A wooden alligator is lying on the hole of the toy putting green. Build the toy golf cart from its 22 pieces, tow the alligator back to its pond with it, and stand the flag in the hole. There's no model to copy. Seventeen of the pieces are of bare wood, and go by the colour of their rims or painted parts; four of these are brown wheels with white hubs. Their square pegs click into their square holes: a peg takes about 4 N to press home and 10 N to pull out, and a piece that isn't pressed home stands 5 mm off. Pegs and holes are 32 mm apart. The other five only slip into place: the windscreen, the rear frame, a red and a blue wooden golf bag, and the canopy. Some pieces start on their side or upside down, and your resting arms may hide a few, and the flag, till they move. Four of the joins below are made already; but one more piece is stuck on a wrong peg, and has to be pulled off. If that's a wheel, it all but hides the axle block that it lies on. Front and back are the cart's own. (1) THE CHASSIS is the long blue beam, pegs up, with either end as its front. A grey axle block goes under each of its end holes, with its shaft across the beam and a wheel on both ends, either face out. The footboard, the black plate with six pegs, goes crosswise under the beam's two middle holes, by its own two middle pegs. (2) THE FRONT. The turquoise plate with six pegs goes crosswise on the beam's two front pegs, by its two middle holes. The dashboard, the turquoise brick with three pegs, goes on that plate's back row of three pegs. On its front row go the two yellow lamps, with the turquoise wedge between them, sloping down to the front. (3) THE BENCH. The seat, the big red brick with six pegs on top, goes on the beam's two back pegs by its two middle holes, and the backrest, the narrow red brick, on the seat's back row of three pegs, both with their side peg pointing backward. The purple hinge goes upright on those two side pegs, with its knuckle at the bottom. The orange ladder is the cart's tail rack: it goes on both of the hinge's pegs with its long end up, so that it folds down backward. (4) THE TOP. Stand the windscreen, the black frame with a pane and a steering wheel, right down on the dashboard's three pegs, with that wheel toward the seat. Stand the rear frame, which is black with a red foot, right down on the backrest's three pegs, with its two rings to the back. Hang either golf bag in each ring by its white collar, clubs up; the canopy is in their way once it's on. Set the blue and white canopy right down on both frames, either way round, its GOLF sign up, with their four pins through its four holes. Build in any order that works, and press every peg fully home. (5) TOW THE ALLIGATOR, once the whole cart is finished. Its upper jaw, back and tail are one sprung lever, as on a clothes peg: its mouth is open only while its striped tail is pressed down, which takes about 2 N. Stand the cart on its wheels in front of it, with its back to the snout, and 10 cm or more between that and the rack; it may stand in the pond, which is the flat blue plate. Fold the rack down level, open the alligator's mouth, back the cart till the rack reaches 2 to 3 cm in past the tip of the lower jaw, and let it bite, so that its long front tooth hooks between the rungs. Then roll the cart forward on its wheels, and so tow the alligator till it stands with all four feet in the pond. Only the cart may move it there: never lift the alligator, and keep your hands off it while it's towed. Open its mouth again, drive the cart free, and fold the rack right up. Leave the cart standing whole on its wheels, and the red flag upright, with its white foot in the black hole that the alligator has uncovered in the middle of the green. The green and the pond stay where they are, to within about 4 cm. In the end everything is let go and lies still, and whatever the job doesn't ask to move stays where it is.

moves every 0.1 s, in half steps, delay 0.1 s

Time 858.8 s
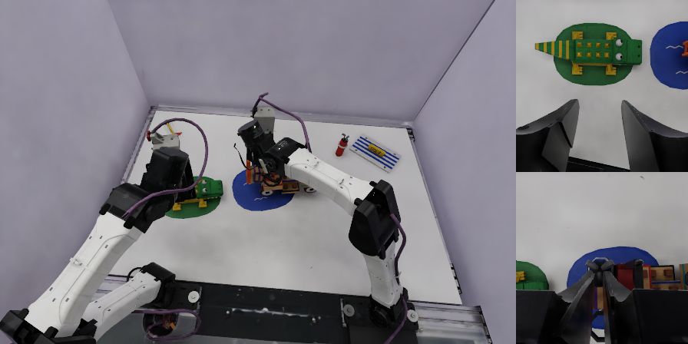C556 R502674395493557582600505505008 L448662352491565575599497514050

R500502500500500500510
R502504500
R503482494
R503462488
R506420481
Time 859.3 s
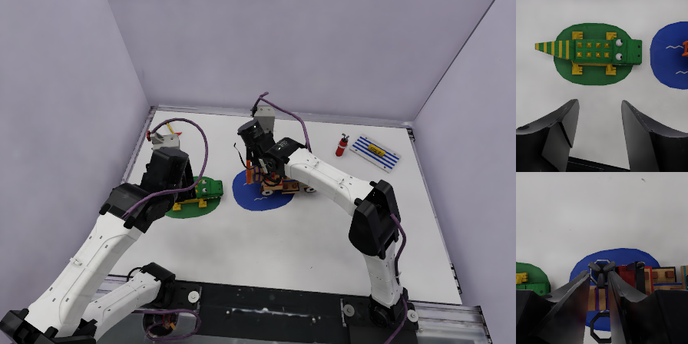C556 R501671395492556582600506505018 L448662352491565575599497514050

R511392475
R544402486497488494500
R575434498497478492500
R596494508492468485500
R602514523493464487500
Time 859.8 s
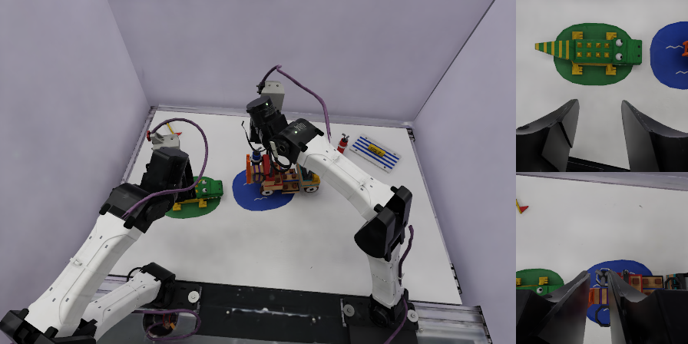C556 R509651396487552584599509510018 L448662352491565575599497514050

R583514531501458492500
R561518529504452496500
R551516527506448499500
R547512527508448501500
R547512527510448501500
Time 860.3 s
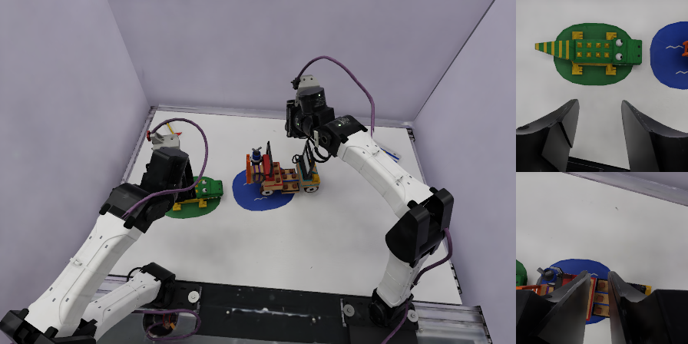C556 R529653403473553581596506527018 L448662352491565575599497514050

R551516527510450503500
R550520525510448503500
R548524525510448503500
R546526523510448503500
R546534523508448501500
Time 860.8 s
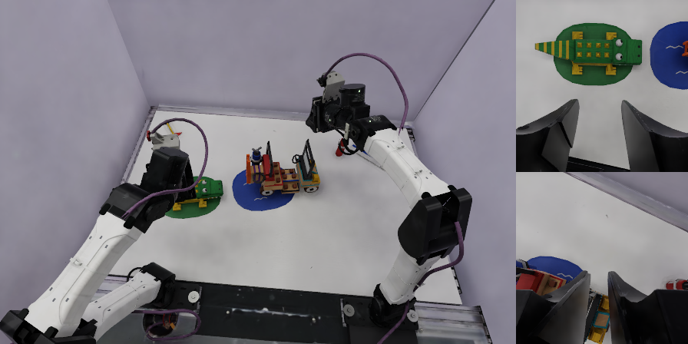C556 R546654411457547577589506546018 L448662352491565575599497514050

R544550523506448501500
R544568525502448500500
R545574527500448502500
R522556516500458502500
R521544514502458504500
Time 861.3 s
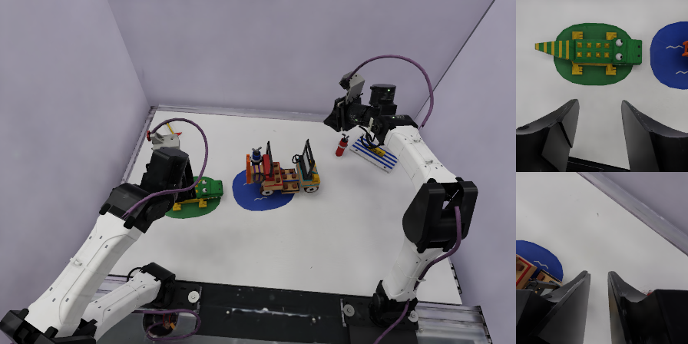C556 R562661418443545569578504562018 L448662352491565575599497514050

R525542511504458504500
R536552518502454504500
R527558509496464504500
R536570506491464505500
R530574499491462505500
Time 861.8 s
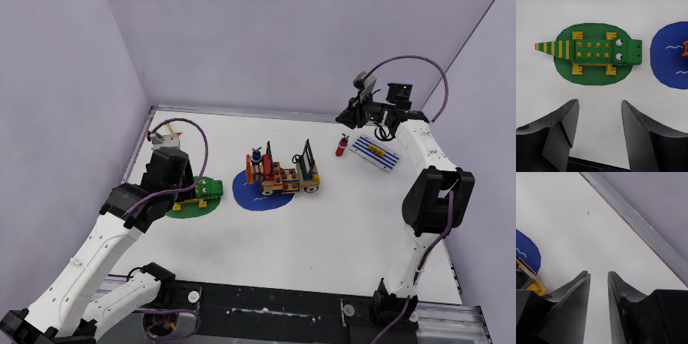C556 R572665423434541563569499573018 L448662352491565575599497514050

R530570503495458508500
R521568496491464507500
R519572488489468509500
R508566483489472511500
R502560484489474511500
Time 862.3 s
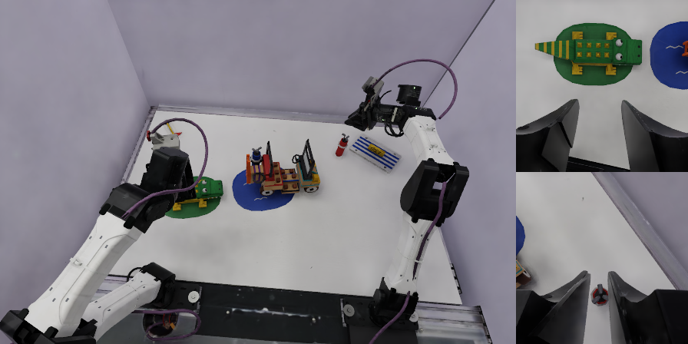C556 R581672428427541555558495581018 L448662352491565575599497514050

R496558483489476511500
R496554483489478511500
R494550481487480513500
R496546479487482513500
R498546482487484513500
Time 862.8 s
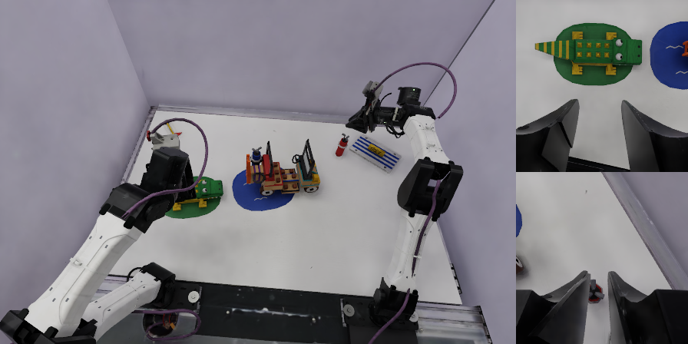C556 R582676429423541549551494586018 L448662352491565575599497514050

R496548479487484513500
R494546481486486515500
R490542479484486514500
R486536478484488514500
R484530478486490515500
